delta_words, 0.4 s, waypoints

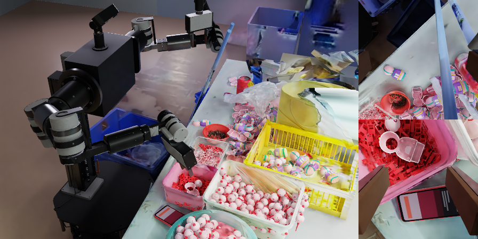R 29 1058 1204, 26 95 18, 58 0 -81, 44. L 106 911 2055, 2 100 1, 88 -2 47, 74. Camera 1271, 0 56 83, 100 0 0

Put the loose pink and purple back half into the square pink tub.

R left 75 up 99 near 53 tipaway 1 ccw 1 tipright 1 close 1
